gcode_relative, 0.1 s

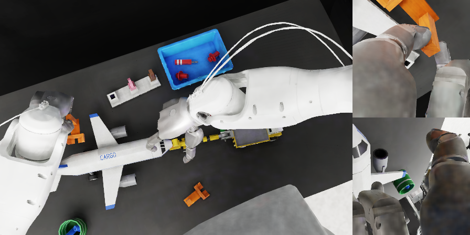R 344 37 156, -40 16 -90, -64 -76 15, 72, tips -53 -58 199, -49 -142 198, -19 -80 96, 0 -82 92, 20 -87 81. L 521 264 132, -10 15 -98, 99 -7 -12, 9, tips -38 92 190, -38 109 193, -17 78 100, 1 80 93, 21 83 84. Camera 256 60 998, 19 -7 -98, -35 -94 0

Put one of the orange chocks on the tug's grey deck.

T1 G91 G1 X-1.3 Y-4.2 Z-0.8 A-0.5 B-0.5 C1.6 S74.8
T2 G91 G1 X0.0 Y0.0 Z0.0 A0.0 B0.0 C0.0 S0.0
